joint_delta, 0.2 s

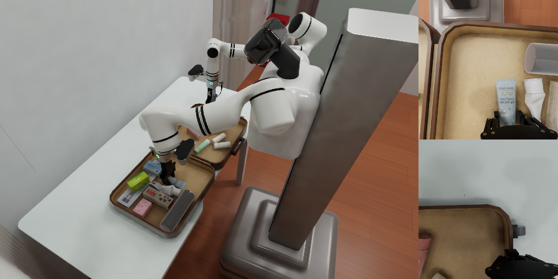R joints 37 100 -100 -68 39 93 24, 359 -265 51, 1 0 -100, -7 -100 0, 6. L joints -56 -84 155 69 -82 -58 131, 334 205 32, -1 -3 -100, -5 100 -3, 36. Camera -72 711 894, 29 -64 -71, -91 -42 0

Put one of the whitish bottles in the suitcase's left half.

R500500500500500500500494 L500499500499500500501502
